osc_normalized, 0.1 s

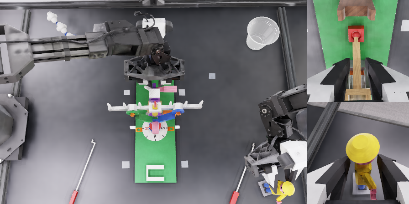R -162 -305 104, -83 -23 -50, -28 96 2, 32. L 104 -4 90, -10 -1 -99, -1 -100 1, 19. Camera -156 -7 800, 29 1 -96, -1 -100 -1

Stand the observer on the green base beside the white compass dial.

[0.000, -0.001, -0.003, -0.003, 0.001, -0.007, 1.00, 0.000, 0.000, 0.000, 0.000, 0.000, 0.000, 0.35]
